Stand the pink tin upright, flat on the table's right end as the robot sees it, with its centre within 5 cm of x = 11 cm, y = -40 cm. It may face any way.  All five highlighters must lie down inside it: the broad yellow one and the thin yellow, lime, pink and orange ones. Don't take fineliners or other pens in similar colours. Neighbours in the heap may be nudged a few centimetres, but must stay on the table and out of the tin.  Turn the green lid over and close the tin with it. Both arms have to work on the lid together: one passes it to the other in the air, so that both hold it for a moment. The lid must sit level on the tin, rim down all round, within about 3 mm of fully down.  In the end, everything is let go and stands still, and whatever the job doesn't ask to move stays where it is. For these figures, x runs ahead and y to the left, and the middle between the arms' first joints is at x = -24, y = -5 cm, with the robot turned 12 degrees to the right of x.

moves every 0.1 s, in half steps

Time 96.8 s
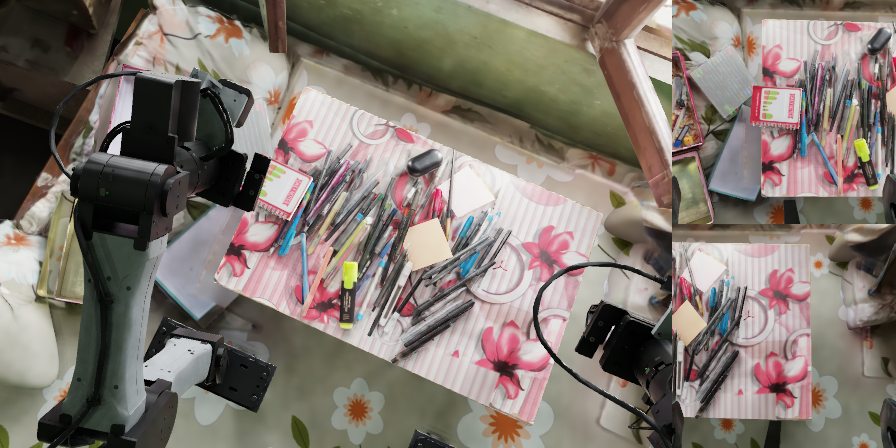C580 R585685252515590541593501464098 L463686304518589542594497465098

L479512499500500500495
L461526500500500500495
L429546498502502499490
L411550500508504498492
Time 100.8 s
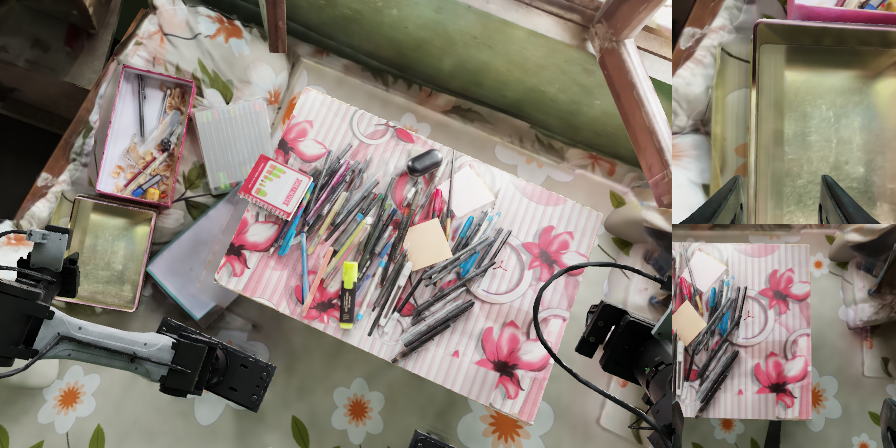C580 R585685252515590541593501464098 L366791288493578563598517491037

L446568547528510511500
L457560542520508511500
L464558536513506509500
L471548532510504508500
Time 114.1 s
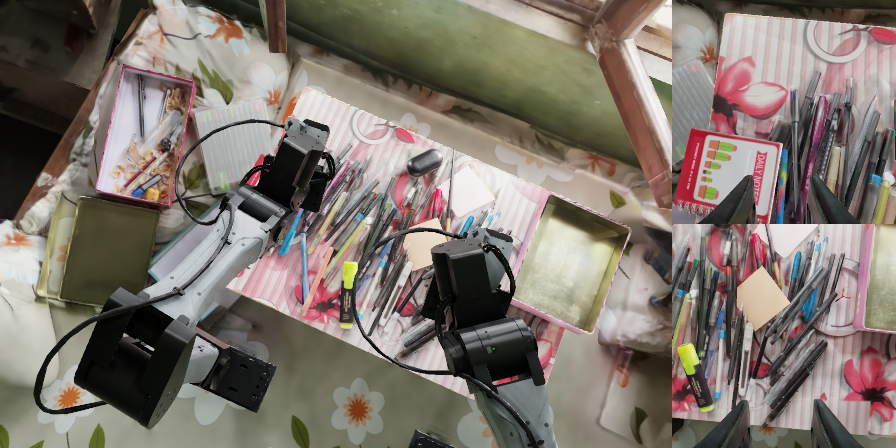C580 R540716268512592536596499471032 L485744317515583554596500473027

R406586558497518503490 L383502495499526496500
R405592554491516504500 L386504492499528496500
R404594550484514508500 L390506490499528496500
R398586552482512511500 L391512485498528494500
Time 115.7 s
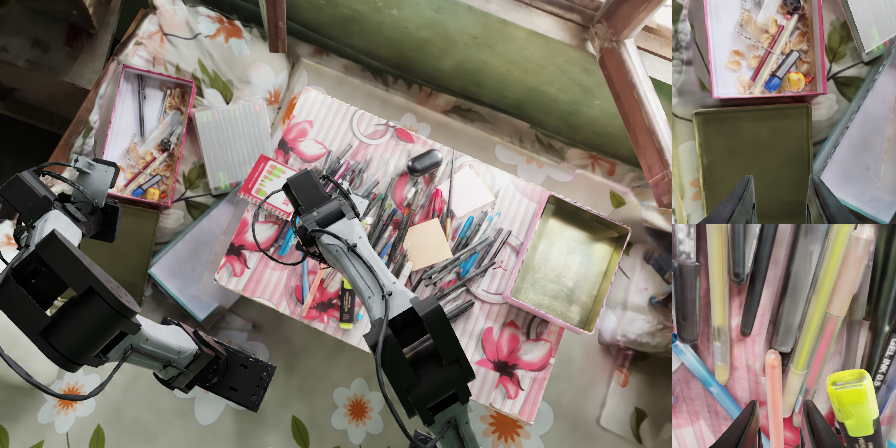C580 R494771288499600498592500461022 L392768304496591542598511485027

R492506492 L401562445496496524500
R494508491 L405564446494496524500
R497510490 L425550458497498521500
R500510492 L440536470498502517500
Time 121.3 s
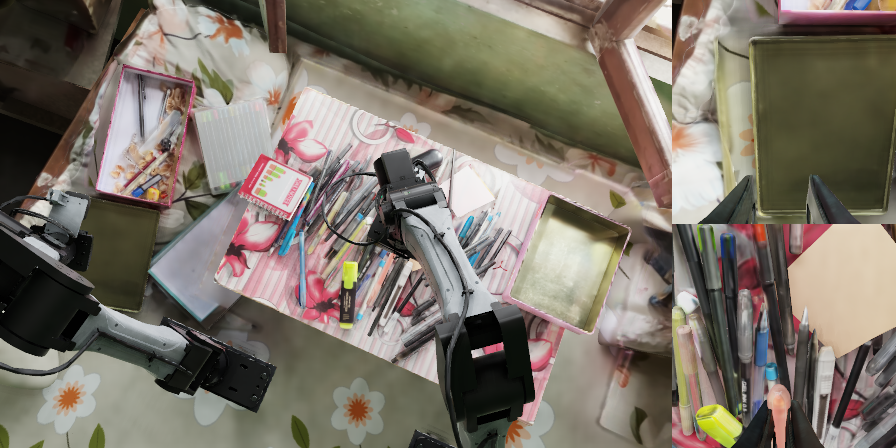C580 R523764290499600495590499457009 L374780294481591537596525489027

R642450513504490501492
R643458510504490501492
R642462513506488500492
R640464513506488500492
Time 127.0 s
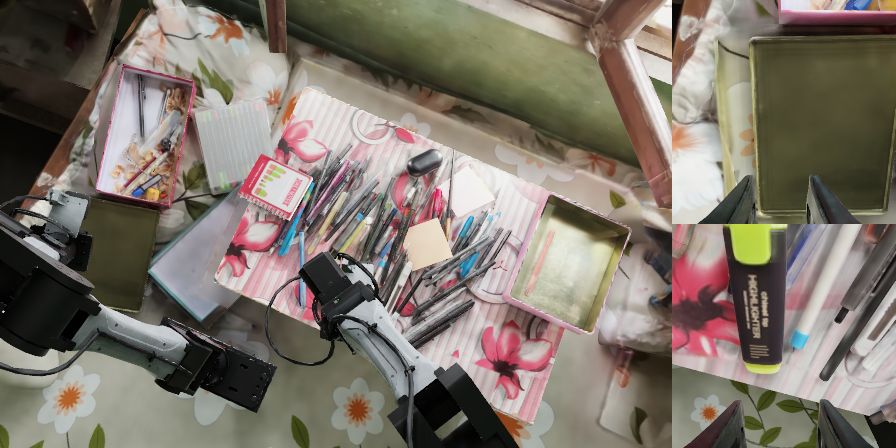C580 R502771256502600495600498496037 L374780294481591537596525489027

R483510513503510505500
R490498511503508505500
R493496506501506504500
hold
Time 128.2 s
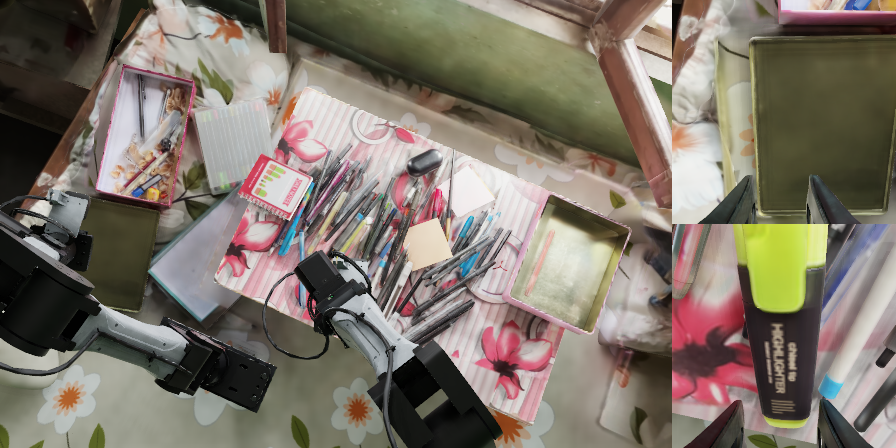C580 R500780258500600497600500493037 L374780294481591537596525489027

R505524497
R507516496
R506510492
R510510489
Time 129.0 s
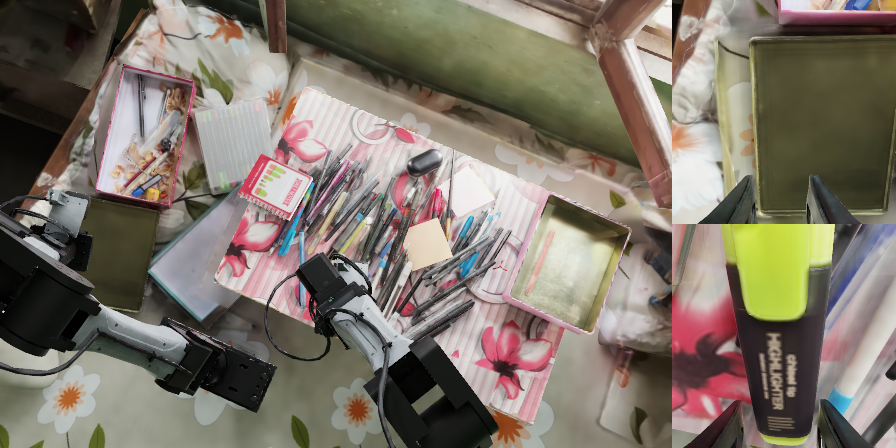C580 R500782258500600498600500493038 L374780294481591537596525489027

R501502498
hold
hold
R500500500500498500462
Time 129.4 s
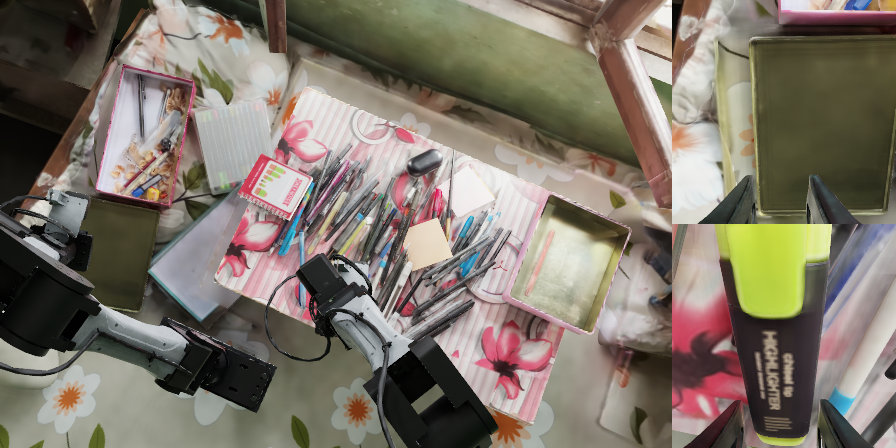C580 R500782257500600497600500493031 L374780294481591537596525489027

R500500500500498500462
R500500500500500500477
R500500500500500500477
R500500500499500498477
R500478500
R500456500
R516432506
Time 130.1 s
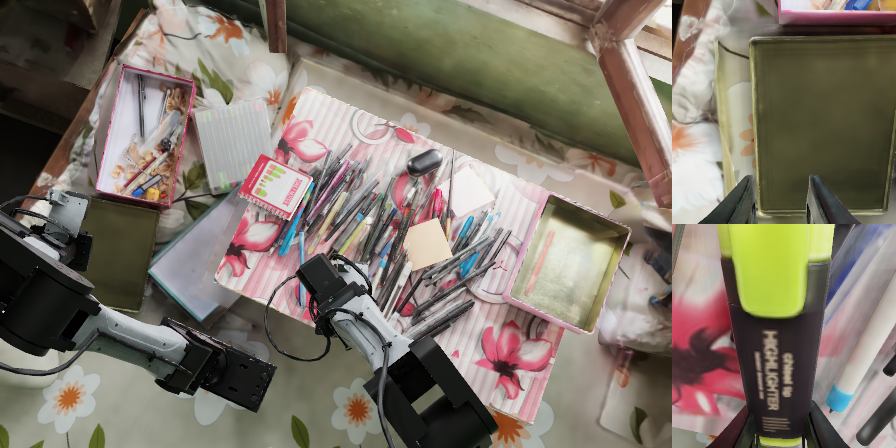C580 R501781257501600496600499494024 L374780294481591537596525489027

R534410510
R569400517
R600402519
R627416512
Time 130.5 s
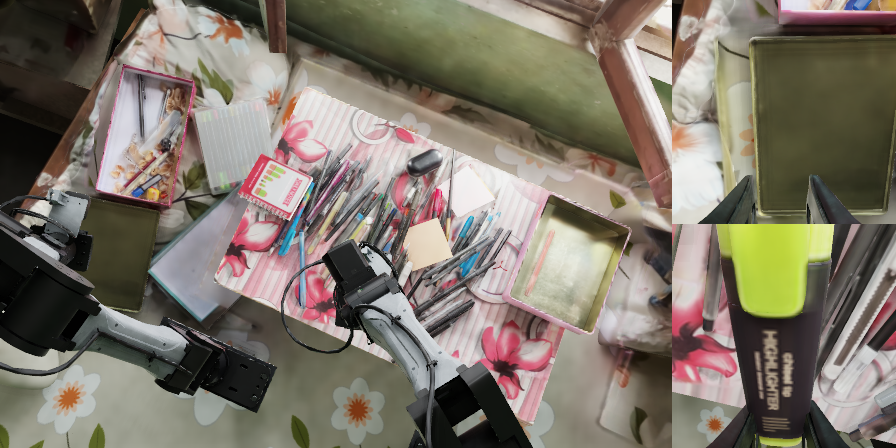C580 R511768261499600499600501491024 L374780294481591537596525489027

R637426501
R636438500498496499490
R634444500498498499490
R636458500498500499490
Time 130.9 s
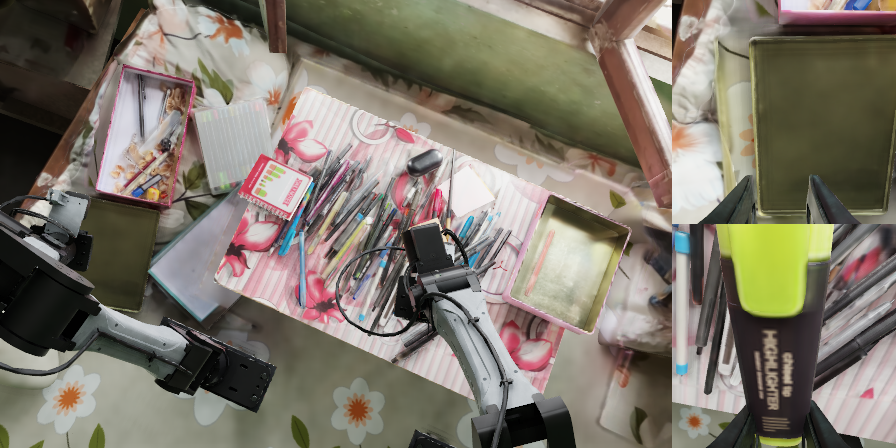C580 R535760263499600497599501485024 L374780294481591537596525489027

R636468500499502498490
R635474504500504500490
R634476508502506499490
R635476517504506499490
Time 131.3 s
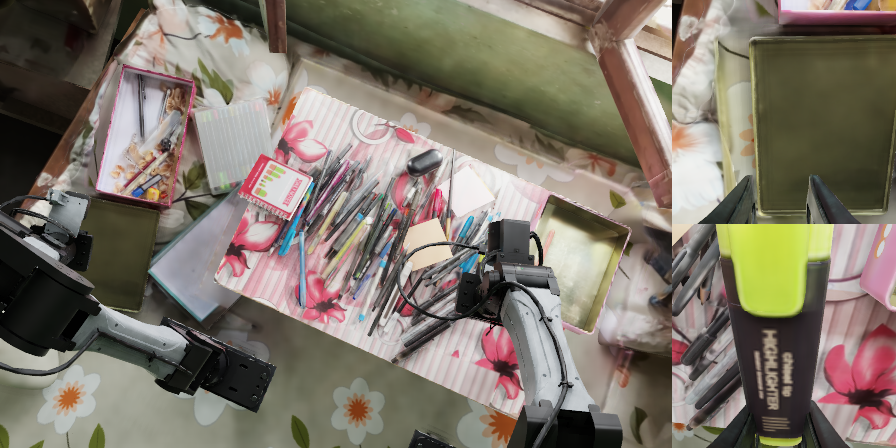C580 R558759263498600496597501476024 L374780294481591537596525489027

R636480522506508498490
R636488520502508499490
R636492516500508500490
R635490517500510500490
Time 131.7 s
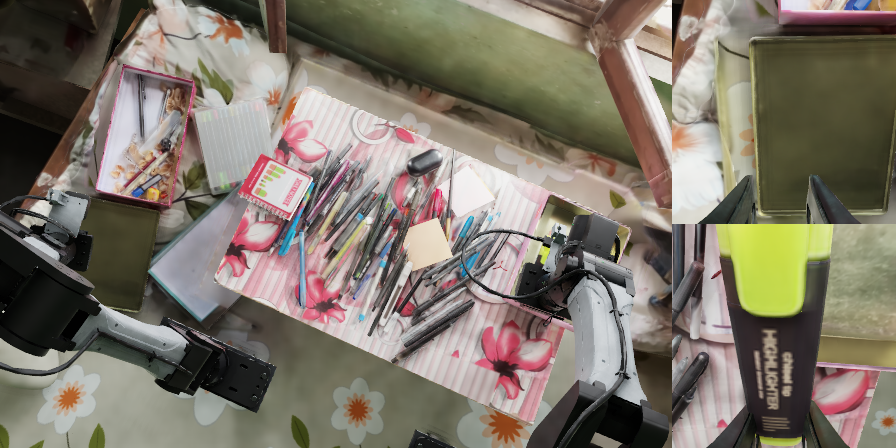C580 R582758267498600498594501467024 L374780294481591537596525489027

R636488516499510498490
R625498513499510498490
R615510511499510498490
R567542505
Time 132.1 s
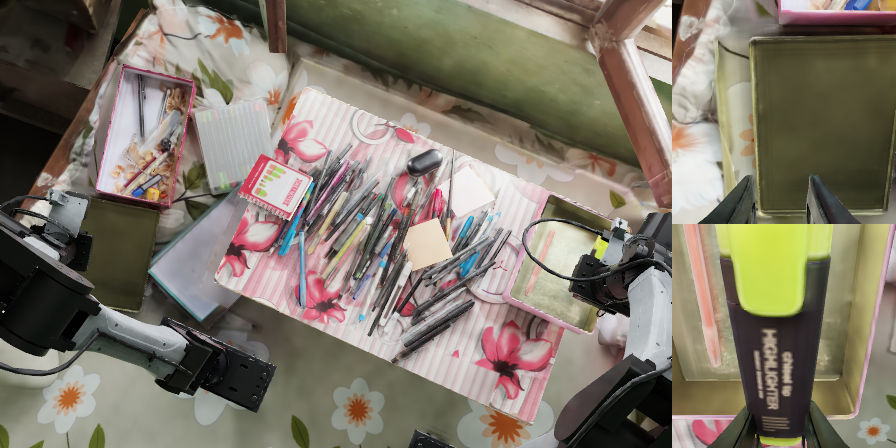C580 R601759269498600499591501460024 L374780294481591537596525489027

R528564503
R505574503
R498576507
R501568512
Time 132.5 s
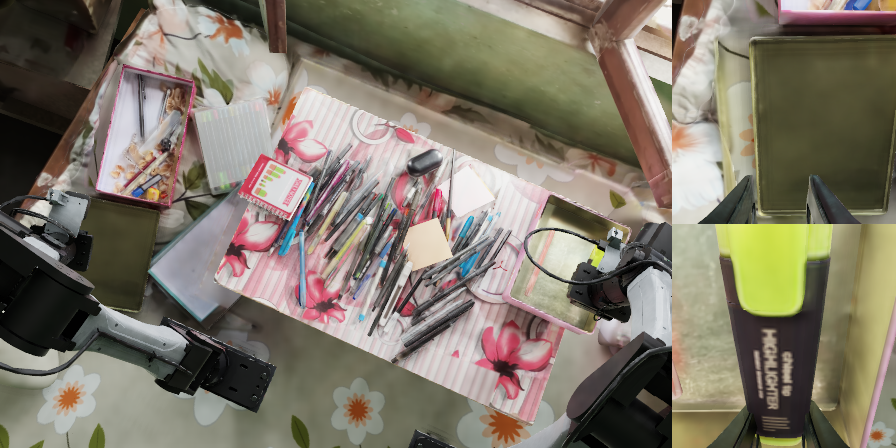C580 R604771267496600495591502458024 L374780294481591537596525489027

R504560515505498495490
R505534519505498495490
R505514517505498495490
R504500514505498497490
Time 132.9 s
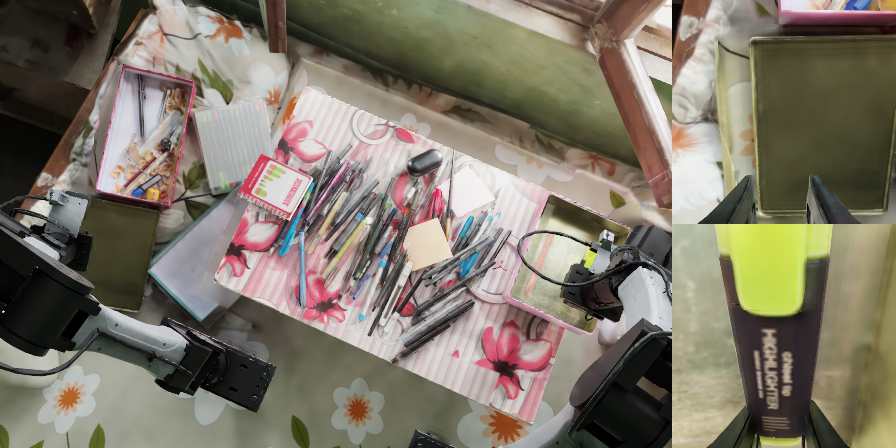C580 R605779268497600496591501458024 L374780294481591537596525489027

R501496510
R500496508
R500496506
R499496504
R499496504
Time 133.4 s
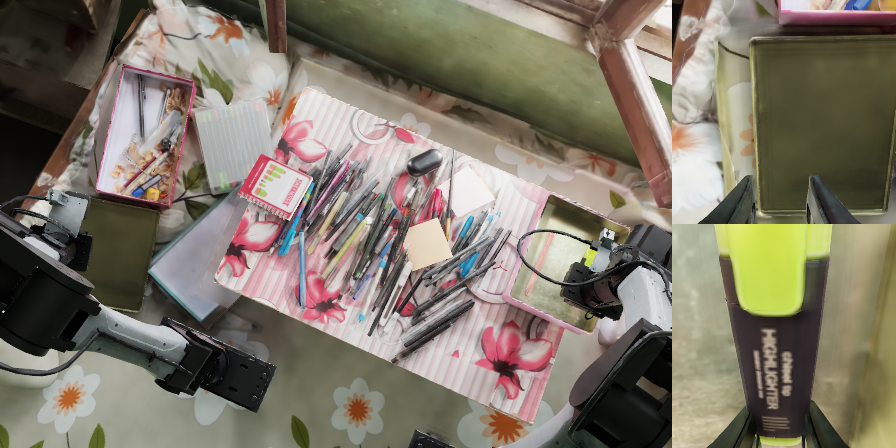C580 R605779269497600497591501459024 L374780294481591537596525489027

R499496502
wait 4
R502496501
hold
R502496501
R502496501499500498514
R502494501499500498514
R501470502499500498512
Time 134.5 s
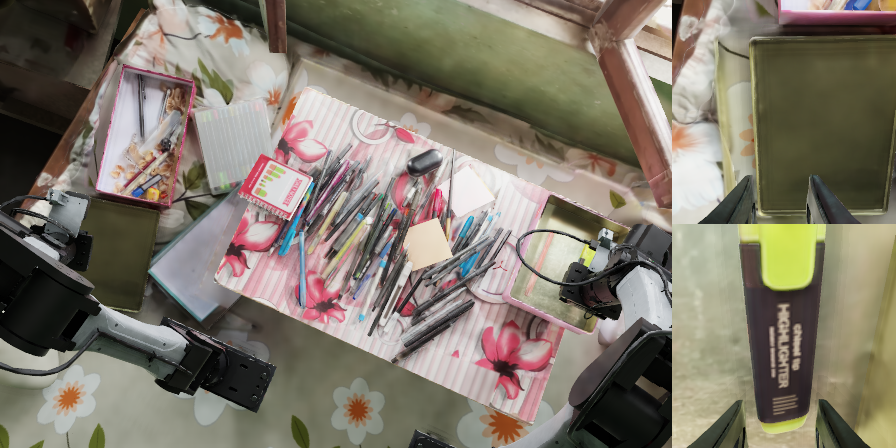C580 R605779269497600497591501459036 L374780294481591537596525489027

R501446502
R491406506
R481378507
R436396508
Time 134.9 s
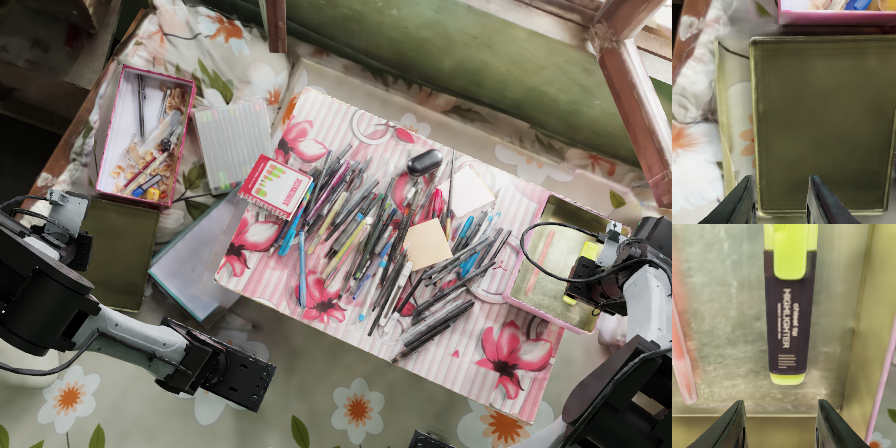C580 R604769270499600499592501460036 L374780294481591537596525489027

R391430504
R357470498493506506500
R345496491489508507500
R352502495493514504500
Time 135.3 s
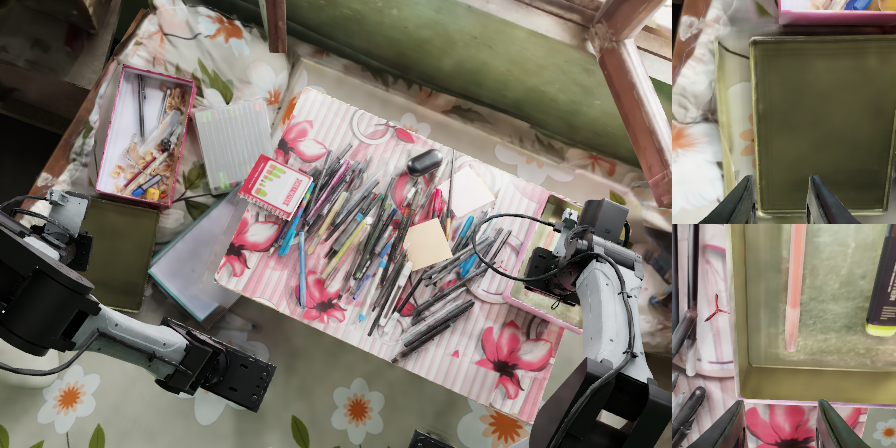C580 R581760273499600499594500465036 L374780294481591537596525489027

R360498501496518501500
R361498507498522501500
R364500511500524500500
R364506511500526500500
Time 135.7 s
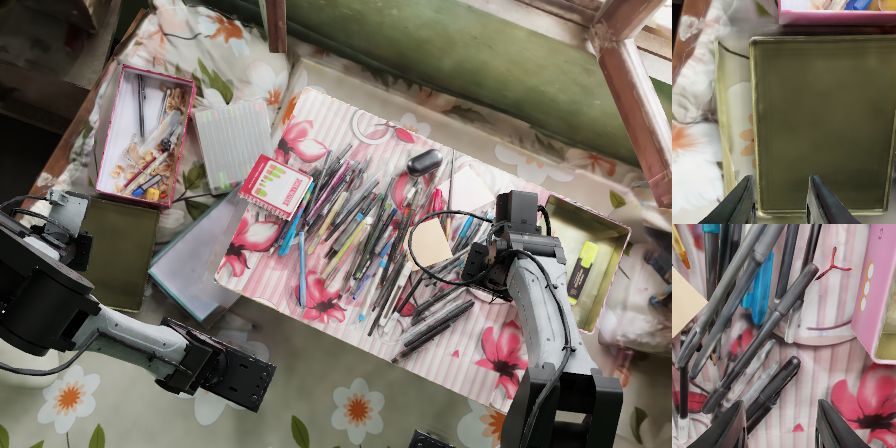C580 R556760274499600497593500464036 L374780294481591537596525489027

R364508509500528500500
R364512511500530500500
R365516513500532500500
R364520519500534500500
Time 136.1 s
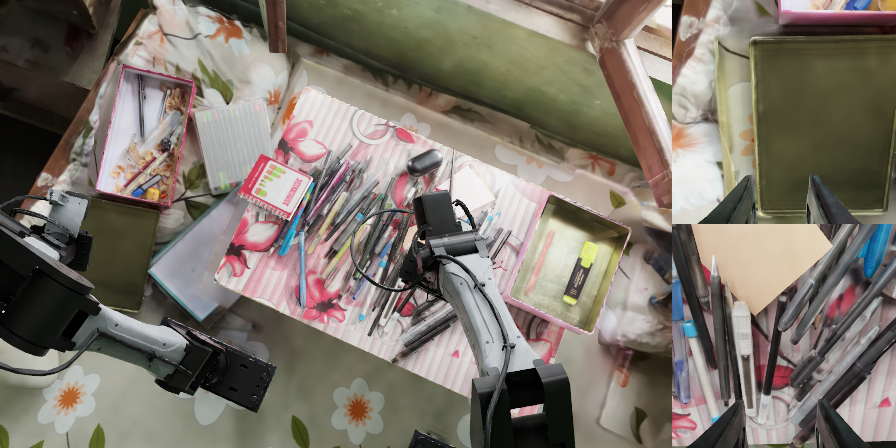C580 R532760275499600498591500458036 L374780294481591537596525489027

R363524521498532501500
R362524519498532501500
R362524517498532501500
R375540514496530499500
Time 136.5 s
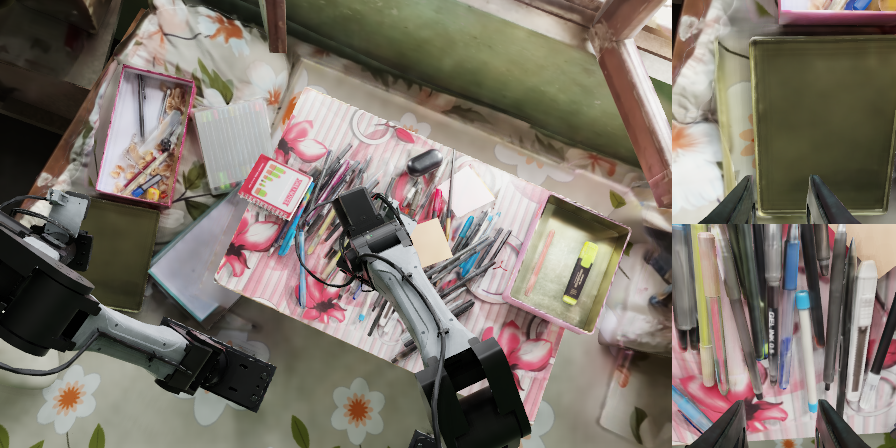C580 R511762279498600500588502452036 L374780294481591537596525489027

R389554510493526498500
R425564505491522496500
R451566501493518496500
R479546499493514498500
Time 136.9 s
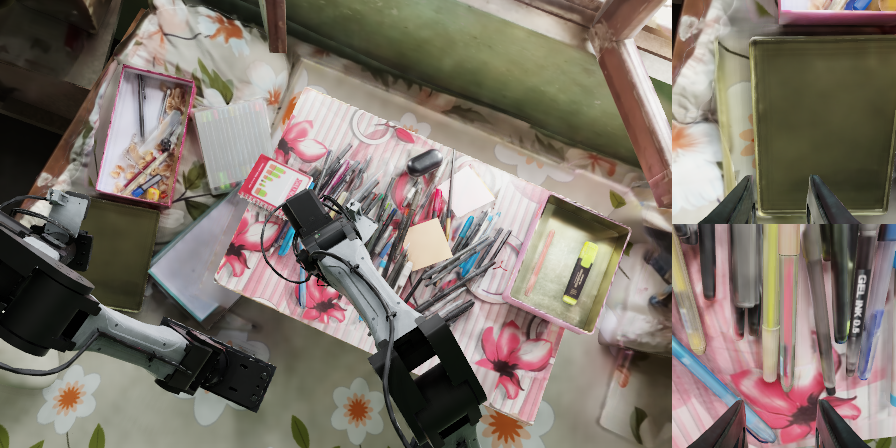C580 R495770280499600499584500446036 L374780294481591537596525489027

R493530504498512499500
R496516507498508499500
R498514507498506499500
R500514506498506499500
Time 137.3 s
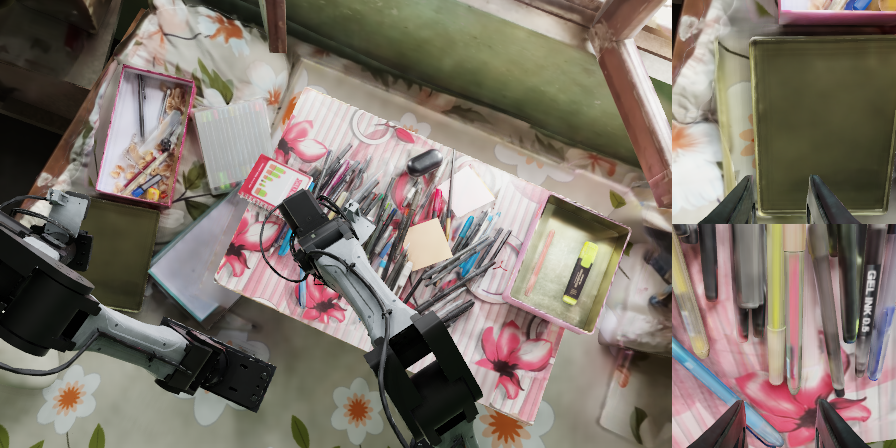C580 R494770281499600499583501444036 L374780294481591537596525489027

R501518502498506499500
R502518499
R502512501
R501504502
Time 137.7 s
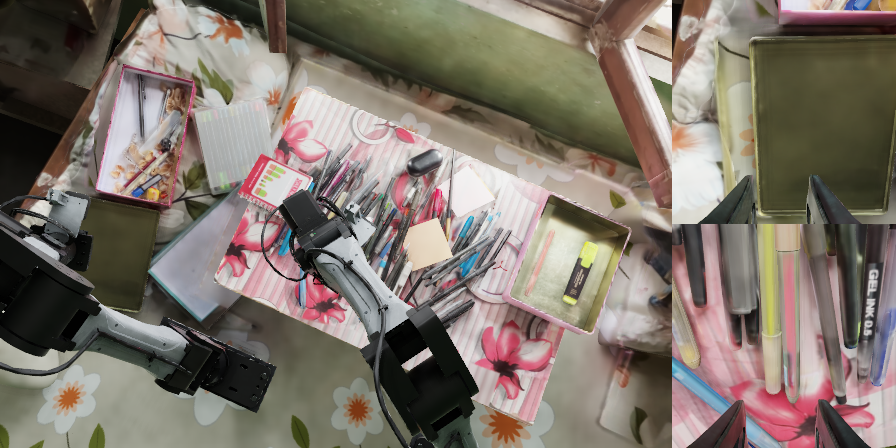C580 R494773280500600498582499442036 L374780294481591537596525489027

hold
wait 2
R502514501
R504530499
R505546497
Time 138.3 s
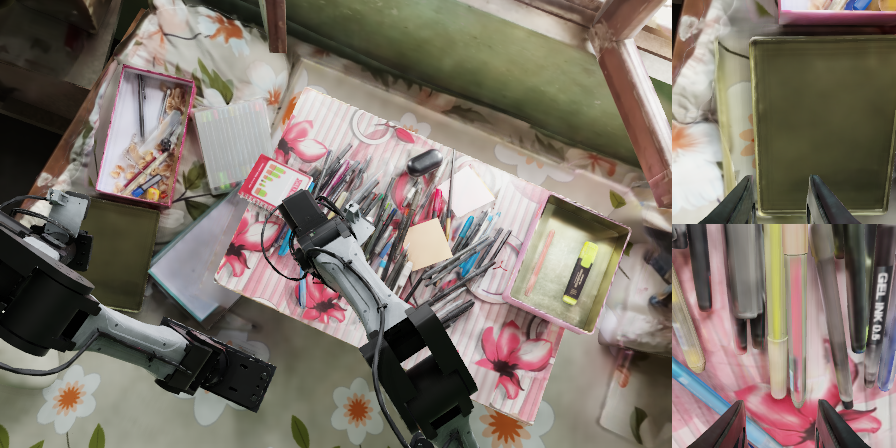C580 R493774281499600499581500442036 L374780294481591537596525489027

R507558494
R508552490
R508544490
R506526492
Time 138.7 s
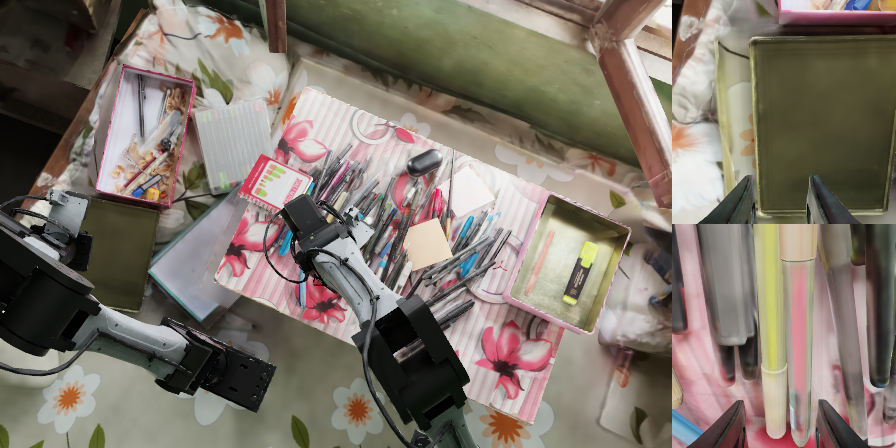C580 R494781281499600498581500442036 L374780294481591537596525489027

R506516492
R506510492
R508510490
R509510487
R509510487
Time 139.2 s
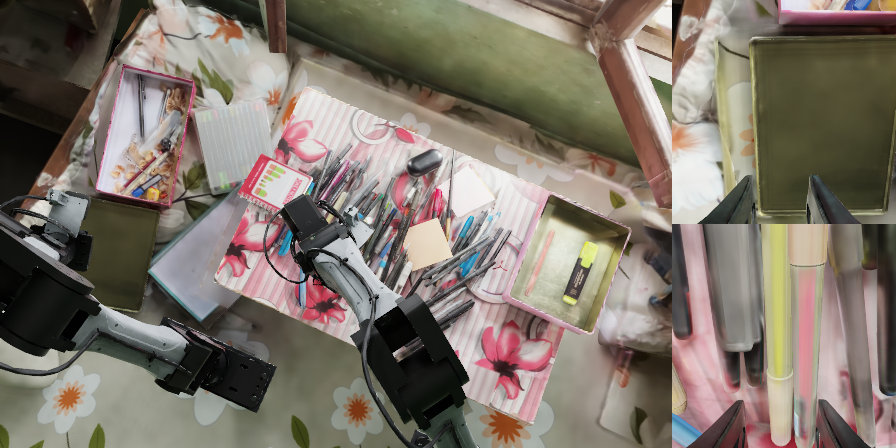C580 R493782281499600499581501442036 L374780294481591537596525489027

R507510488
R504506493
R503502495
hold
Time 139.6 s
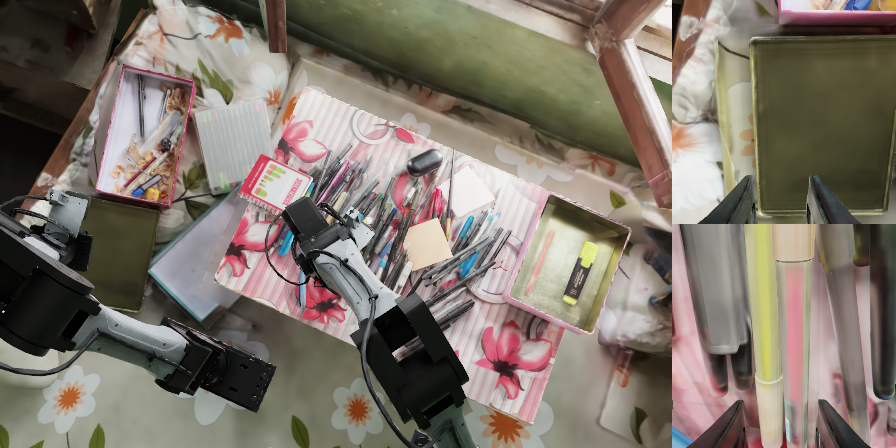C580 R494783280499600498581500442036 L374780294481591537596525489027

hold
hold
hold
R500498500500500500464
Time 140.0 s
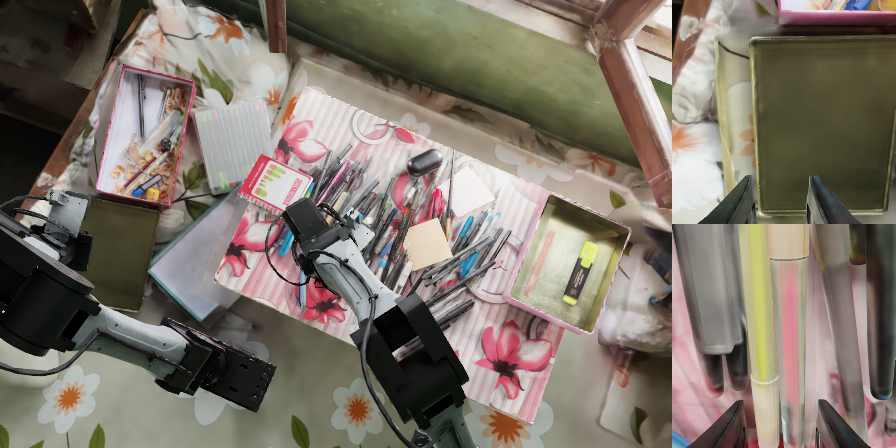C580 R494783280499600498581499442036 L374780294481591537596525489027

R500500500500500500464
R499498502500500500480
R500500500500500500480
R498498501500500500480
R501478502
R501456502
R515432500
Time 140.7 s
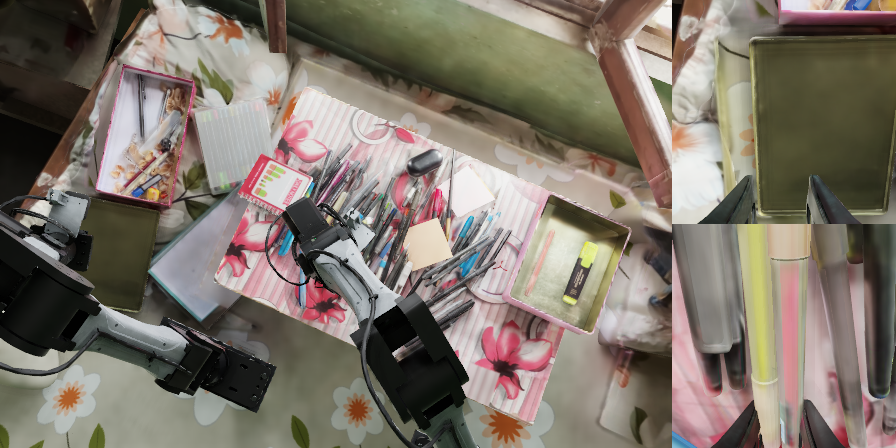C580 R494782280500600497581498442021 L374780294481591537596525489027

R531410500
R567394503
R602392502
R627404494
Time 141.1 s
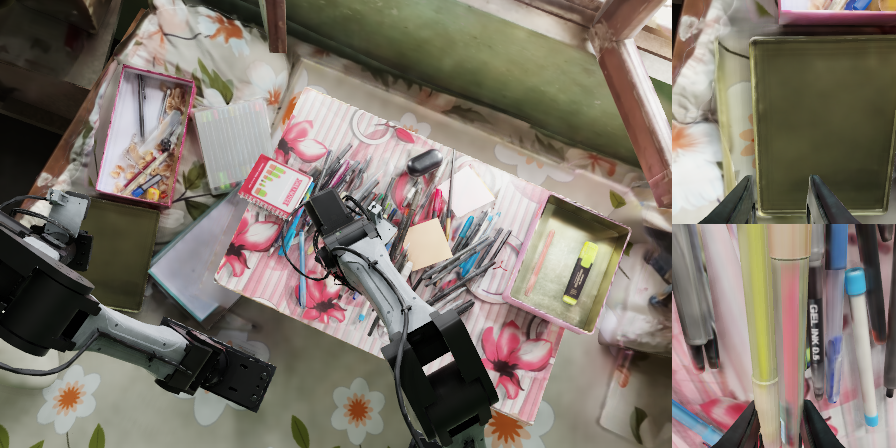C580 R505770280499600497580499440021 L374780294481591537596525489027

R632416490
R631428488500490500490
R629436487502486499490
R633448488502482499490
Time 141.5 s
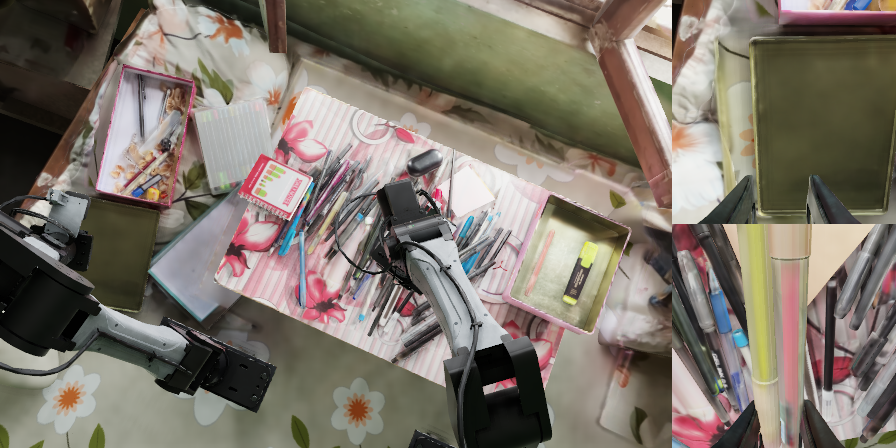C580 R528762279499600496579499439021 L374780294481591537596525489027

R635458487502480499490
R636470489504478501490
R636476489504476501490
R634478490504474501490
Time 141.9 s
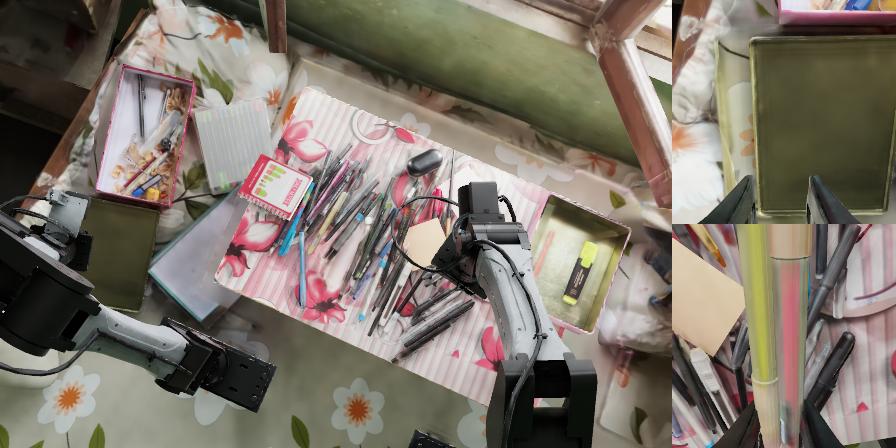C580 R551760277498600495582499442021 L374780294481591537596525489027

R633478496506474500490
R633476496506474498490
R633476496506474498490
R635476502506472498490
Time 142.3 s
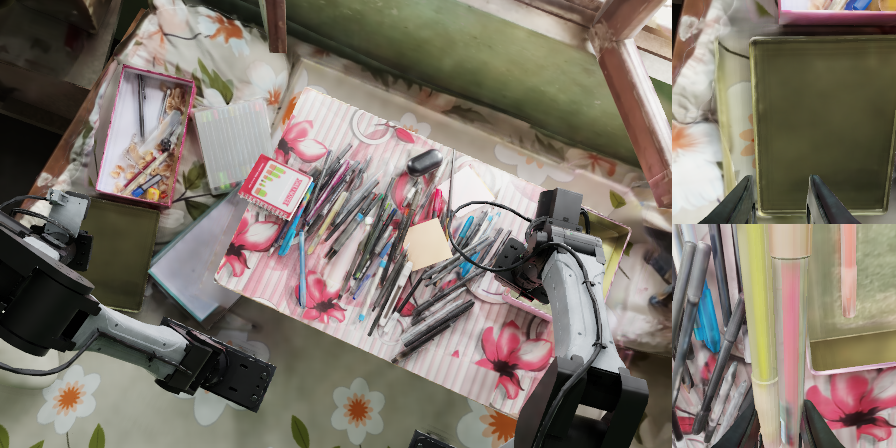C580 R574758275497600496585500447021 L374780294481591537596525489027

R637482503506472498490
R626504500502474499490
R614518495500476500490
R566546499500478500490
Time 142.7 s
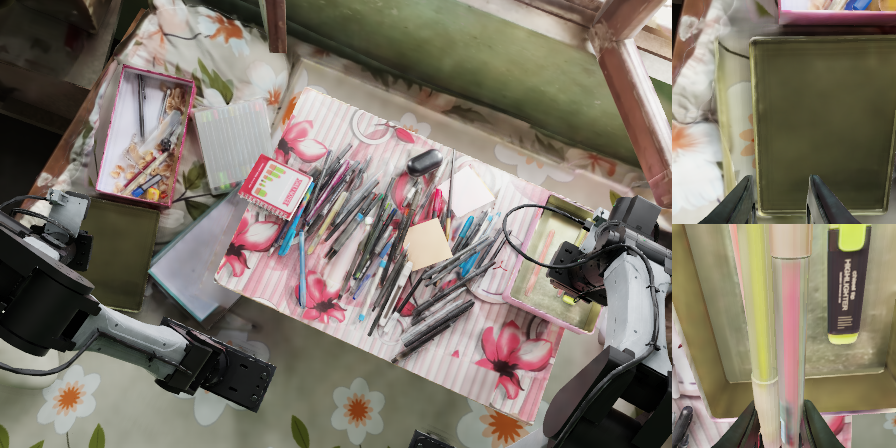C580 R595761273497600497588501453021 L374780294481591537596525489027

R528566505501482498490
R505574511503488497490
R498578515505490497490
R501568518507494496490
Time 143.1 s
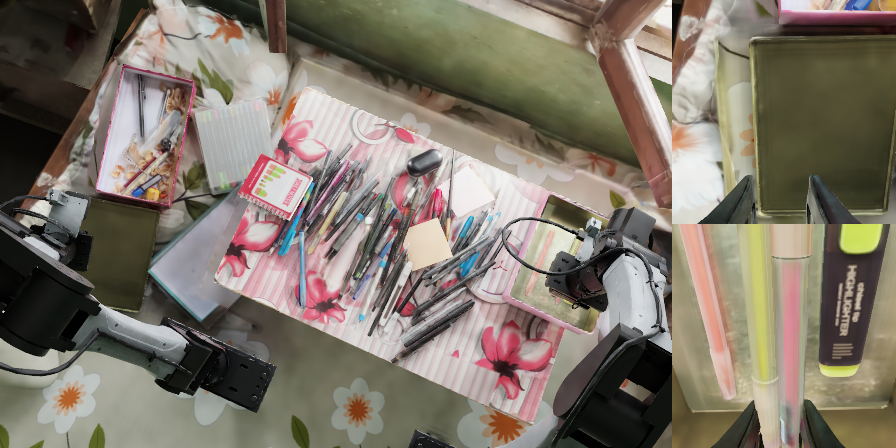C580 R596771271495600494590502457021 L374780294481591537596525489027

R504558522507496494490
R504534522509496494490
R503516520507496496490
R502502516505496497490
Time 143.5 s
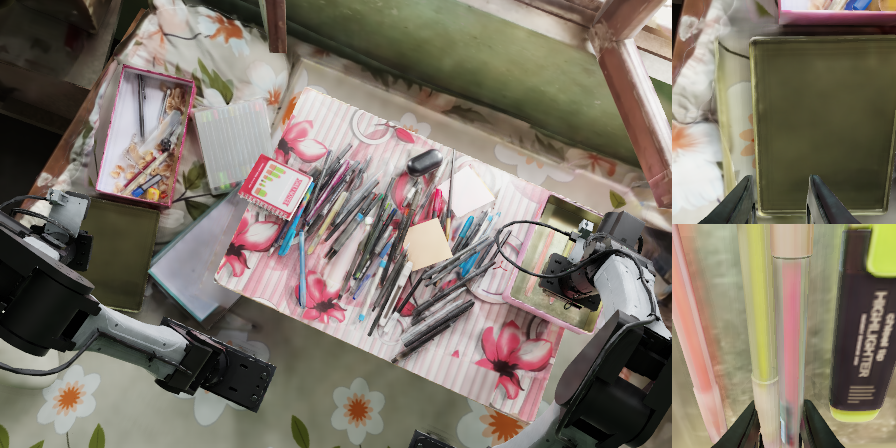C580 R596779272496600496590501457021 L374780294481591537596525489027

R502498514505496497490
R501498512
R501498510
R500498508
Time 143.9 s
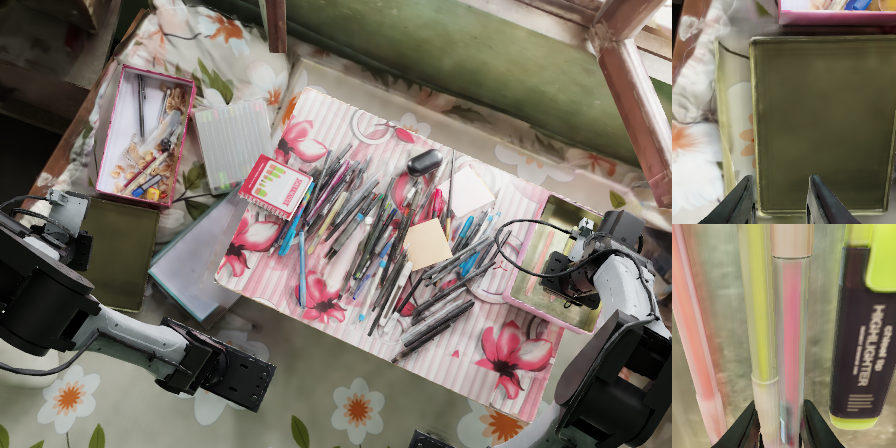C580 R596779273497600497591501458021 L374780294481591537596525489027

R499498504
hold
hold
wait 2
R500498500500500500514
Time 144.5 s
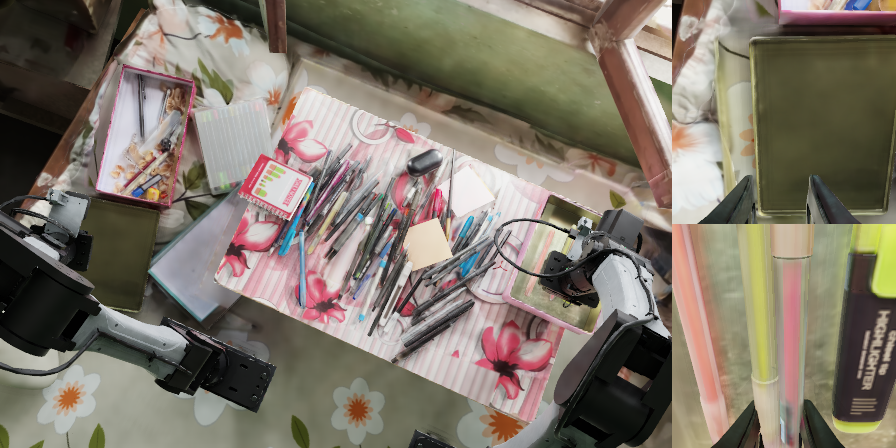C580 R596779274498600498591501459021 L374780294481591537596525489027

R500496500500500500511
R500472500500502500509
R500448500
R491408504
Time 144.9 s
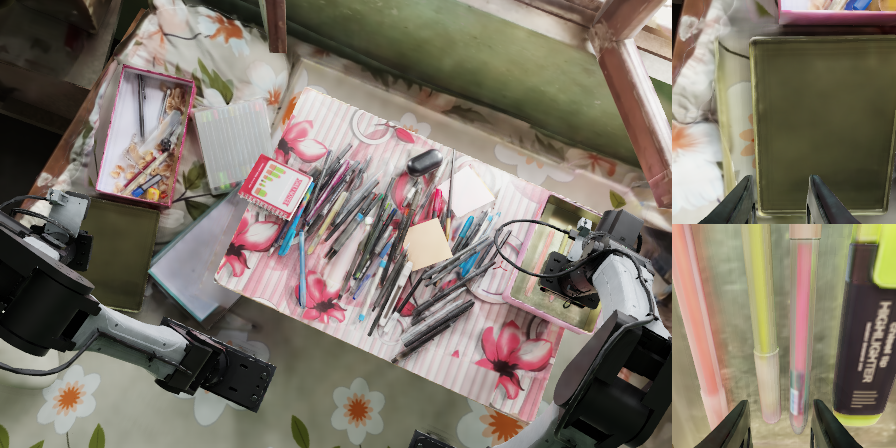C580 R596779273497600497591501459031 L374780294481591537596525489027

R484370510
R442380521
R398412522
R361454514496504501494
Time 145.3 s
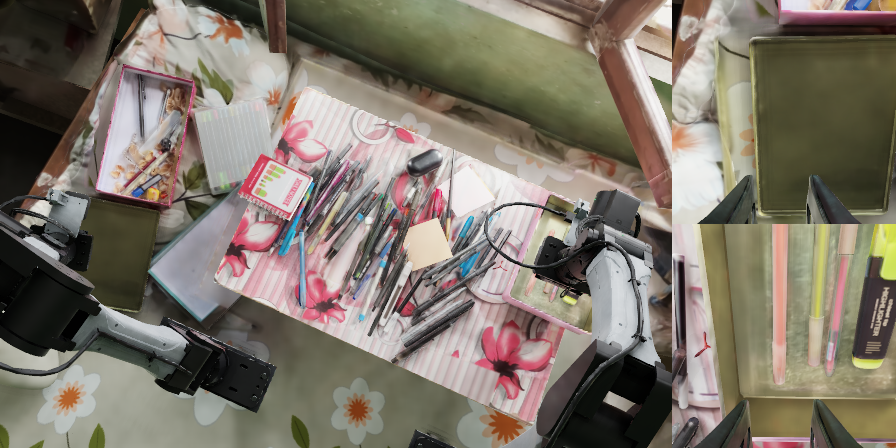C580 R585761279499600501593501463030 L374780294481591537596525489027

R351480508493508504494
R357488506492514502494
R367484512498518501500
R366484516500520500500
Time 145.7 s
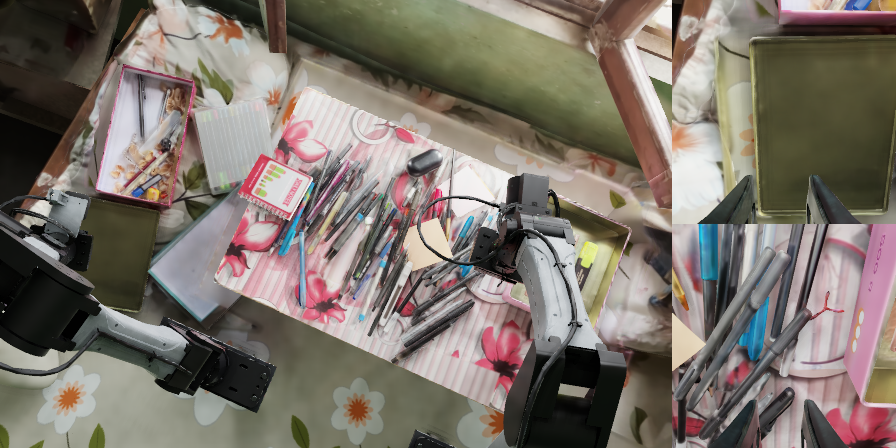C580 R560762281498600497594500465023 L374780294481591537596525489027

R366486516502520499500
R367490520502522499500
R366494527502522499500
R368500532500524500500 L484518496494498500500
